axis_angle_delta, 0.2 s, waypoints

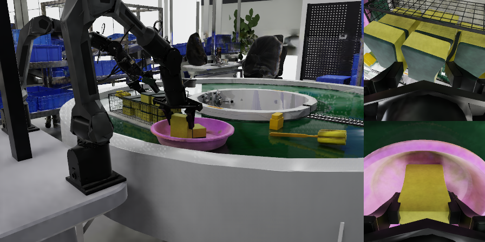R 314 -264 78, 33 11 -94, -28 96 2, 55. L 434 54 121, 52 -32 -79, 1 93 -36, 68. Camera -315 -960 327, 65 72 -25, 74 -67 0

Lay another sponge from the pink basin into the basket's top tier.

right position: -0.4 0.3 2.2; rotation: -0.57 -0.52 0.63 3.4; gripper: 3.6
left position: -0.1 0.0 2.6; rotation: 0.73 0.67 0.10 0.1; gripper: 6.9
